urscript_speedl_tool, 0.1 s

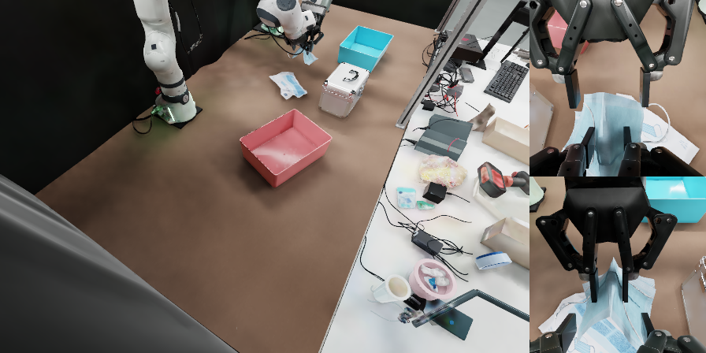R 190 634 1202, 31 79 53, 86 0 -51, 70. L 212 644 1238, -32 79 -53, -86 0 52, 33. Camera 865, 1 82 57, 100 -2 0

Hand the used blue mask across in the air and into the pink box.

speedl(in_tool([-0.001, 0.003, 0.002, 0.00, 0.00, 0.00]), a=5) # right
rq_move(53) # right
speedl(in_tool([0.000, 0.000, 0.000, 0.00, 0.00, 0.00]), a=5) # left
rq_move(255) # left
